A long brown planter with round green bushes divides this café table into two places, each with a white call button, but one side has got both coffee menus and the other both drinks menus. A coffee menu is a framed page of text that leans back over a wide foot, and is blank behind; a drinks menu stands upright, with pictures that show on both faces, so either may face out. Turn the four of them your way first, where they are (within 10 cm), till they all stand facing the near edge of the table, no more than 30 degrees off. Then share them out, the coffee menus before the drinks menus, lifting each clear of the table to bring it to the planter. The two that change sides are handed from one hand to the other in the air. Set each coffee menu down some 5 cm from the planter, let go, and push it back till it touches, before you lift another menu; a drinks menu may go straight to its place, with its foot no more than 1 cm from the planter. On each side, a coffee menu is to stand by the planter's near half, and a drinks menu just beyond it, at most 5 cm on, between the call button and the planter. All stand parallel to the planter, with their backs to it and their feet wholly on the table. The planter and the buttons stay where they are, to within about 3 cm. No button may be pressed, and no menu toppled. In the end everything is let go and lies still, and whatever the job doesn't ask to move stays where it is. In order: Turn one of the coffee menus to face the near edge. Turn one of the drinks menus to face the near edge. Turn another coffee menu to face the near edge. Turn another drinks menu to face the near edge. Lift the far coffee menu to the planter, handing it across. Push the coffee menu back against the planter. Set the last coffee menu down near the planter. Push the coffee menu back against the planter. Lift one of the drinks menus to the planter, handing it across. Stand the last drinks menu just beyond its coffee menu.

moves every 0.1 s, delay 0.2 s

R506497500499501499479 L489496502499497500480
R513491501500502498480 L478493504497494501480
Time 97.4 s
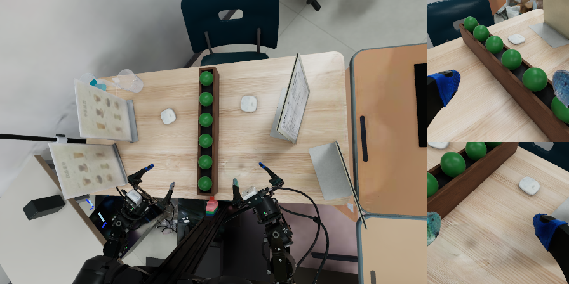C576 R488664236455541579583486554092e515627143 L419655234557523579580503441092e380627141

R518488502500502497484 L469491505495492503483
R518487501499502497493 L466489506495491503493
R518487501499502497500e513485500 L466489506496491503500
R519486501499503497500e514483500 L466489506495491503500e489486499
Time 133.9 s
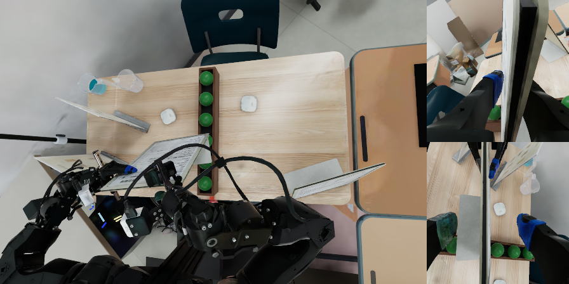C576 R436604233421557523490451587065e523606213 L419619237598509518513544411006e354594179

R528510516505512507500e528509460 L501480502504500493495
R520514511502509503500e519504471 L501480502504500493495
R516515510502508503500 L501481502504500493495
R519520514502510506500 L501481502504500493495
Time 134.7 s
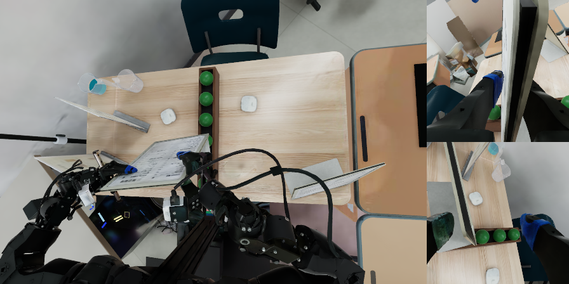C576 R451611243422541547518443580066e535609193 L419619237598509519513544411006e354594179

R518525513501510504500 L499477502504494492495
R521528516502512504500 L499476503504492492495
R521528515501511503500 L498477503504492492495
R521530512501511504500 L498476503504490492495
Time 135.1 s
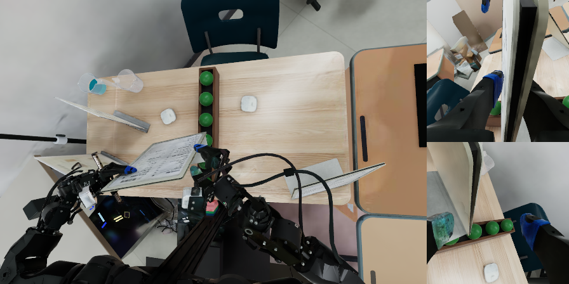C576 R458619249427532560534441573066e537609184 L418619237596510526520543412006e354596175

R523530512502514504500 L498476504504488493495e505521474
R519528507500511502500 L498476503505490493495e504518479
R520525504500511503500 L499475503505489492495
R524528504502515505500 L498475504505485492495
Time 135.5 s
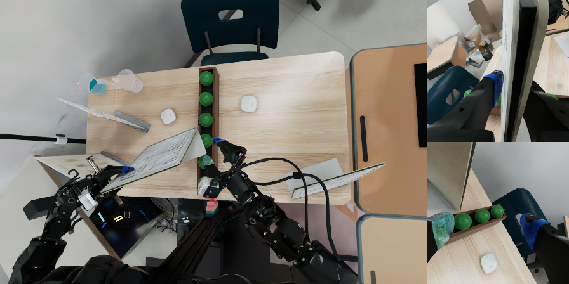C576 R465629254436525572549441564066e538609180 L416619238591511540532542415006e355601167

R517524502500510502500 L498480503505489493495
R516522497499510502500 L498481502504490493495
R521521496502514504500 L497481504503486494495
R525527490500516505500 L493483506504482494495e508505480
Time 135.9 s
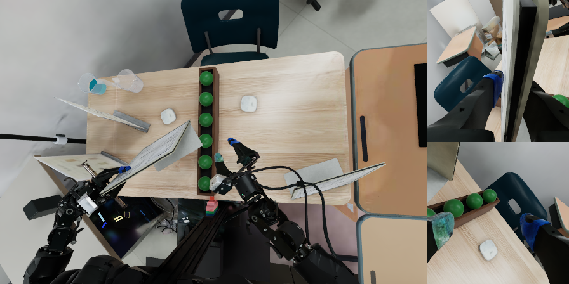C576 R473637256447520583562443553066e538610177 L415617240583510554546542422006e357605159

R524525486500516505500 L493485505505483494495e509505481
R523522482500516505500 L493490503504484495495
R523521478500516505500e494511478 L491494503503483495495
R522518474500516506500e489515464 L488505500504483495495
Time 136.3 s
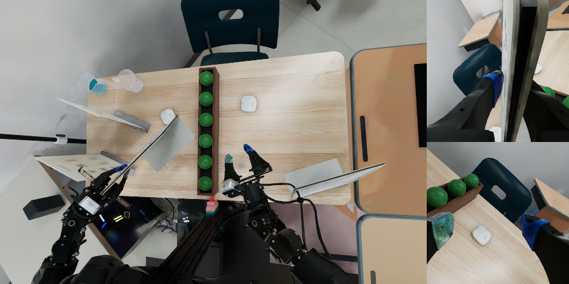C576 R482644252466513593577447536066e537612173 L412617242568510572563541435006e361607152

R523513473501517506500 L486514497504484495495
R515509482500510503500 L492507497503490495495e516515484
R515508481499510503500 L499507495505490495495e518518484
R519507475501514504500e475506457 L502508494508486495495
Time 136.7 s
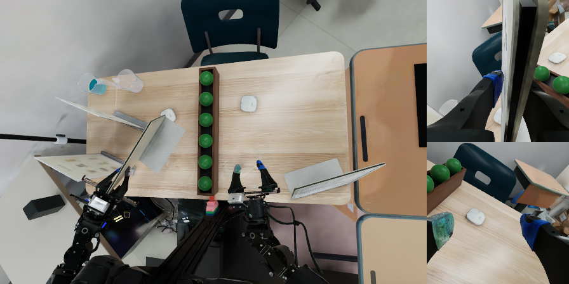C576 R490650243485511598587455518066e532617160 L406626242550512586577540450006e365610146

R513509479499511504500e476506464 L504501495506490494495
R514508481500511503500 L512500494506491493495
R519506477502514503500 L515501493509487495495
R521511471500517505500 L518508490507484493495
